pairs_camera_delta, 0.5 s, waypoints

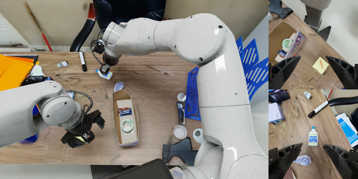R -131 -110 799, -32 28 91, 40 -82 40, 67. L -161 173 604, 16 57 81, -74 61 -28, 75. Camera 770, 0 -43 -90

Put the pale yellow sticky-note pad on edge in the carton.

R: position x=+0 y=+0 z=+0 rotation rx=-0.1 ry=+0.0 rz=+0.0 grip=+1 | L: position x=-88 y=-20 z=+65 rotation rx=+0.9 ry=+14.2 rz=+31.8 grip=+1
